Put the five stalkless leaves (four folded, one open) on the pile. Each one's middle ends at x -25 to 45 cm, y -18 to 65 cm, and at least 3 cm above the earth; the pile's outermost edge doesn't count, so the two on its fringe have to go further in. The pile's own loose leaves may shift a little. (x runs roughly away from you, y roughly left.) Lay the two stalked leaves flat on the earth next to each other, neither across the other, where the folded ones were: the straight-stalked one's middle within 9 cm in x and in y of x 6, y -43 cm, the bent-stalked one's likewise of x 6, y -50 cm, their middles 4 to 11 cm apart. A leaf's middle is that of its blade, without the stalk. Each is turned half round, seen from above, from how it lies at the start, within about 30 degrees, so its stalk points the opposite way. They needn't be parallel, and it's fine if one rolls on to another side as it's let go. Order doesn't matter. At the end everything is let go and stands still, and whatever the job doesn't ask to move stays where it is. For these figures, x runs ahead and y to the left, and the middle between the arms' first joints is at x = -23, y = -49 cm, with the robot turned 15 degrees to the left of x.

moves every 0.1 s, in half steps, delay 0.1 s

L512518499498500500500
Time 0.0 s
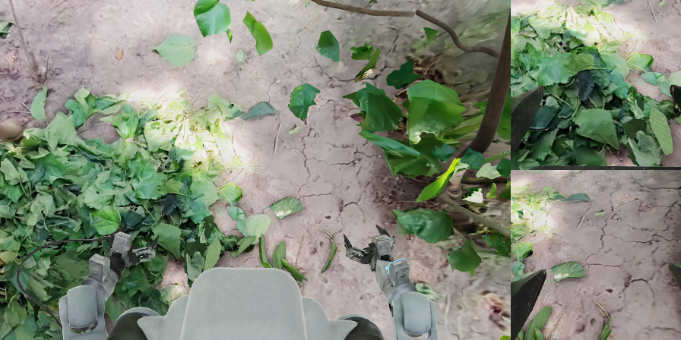C569 R582794318479558579597500526102e590740169 L423798319526561575595498468102e424755174

L524538497496500500500
L546568493484498503500e474494506
L562590492472496508500e457510523
L579596489466498508500
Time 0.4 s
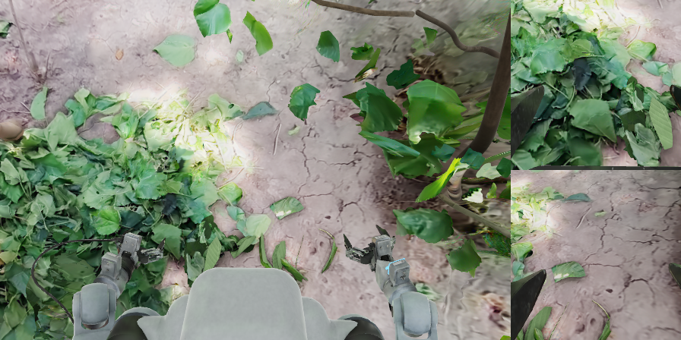C569 R582794318479558579597500526102e590740169 L428810318522569569596499471102e419754176

L580592495466496508500
L579618477457498515484e261454697
L582642465449498517484e310494746
L578654457445496523478e379536760
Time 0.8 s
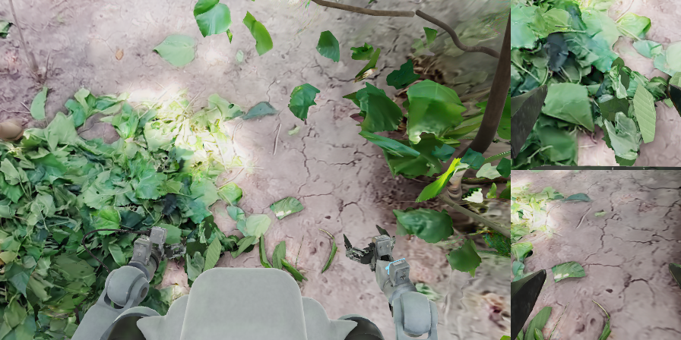C569 R582794318479558579597500526102e590740169 L442823320518580558597496475093e391751196

L568654458446496527486e447566750
L562646468450498527485e505586720
L561634482455498525491e549592685
L560610500471500518495e571582622
